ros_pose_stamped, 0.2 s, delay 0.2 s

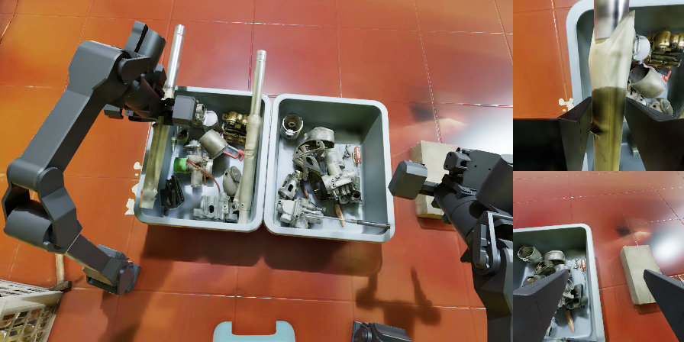R 349 -302 278, 74 1 -67, 1 -100 0, 85. L 369 278 195, 18 3 -98, 11 -99 -1, 28. Camera 101 -10 784, 31 7 -95, 23 -97 1
right_pose: {position: {x: 0.3488, y: -0.3024, z: 0.2781}, orientation: {x: -0.913, y: -0.005, z: -0.407, w: 0.003}}
right_gripper: {position: 0.0854}
left_pose: {position: {x: 0.3689, y: 0.2784, z: 0.1954}, orientation: {x: -0.994, y: -0.055, z: -0.089, w: 0.010}}
left_gripper: {position: 0.0282}

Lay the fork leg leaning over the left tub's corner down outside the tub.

right_pose: {position: {x: 0.3488, y: -0.3024, z: 0.2784}, orientation: {x: -0.913, y: -0.005, z: -0.408, w: 0.003}}
left_pose: {position: {x: 0.3716, y: 0.2812, z: 0.2064}, orientation: {x: -0.995, y: -0.059, z: -0.085, w: 0.008}}
left_gripper: {position: 0.0000}
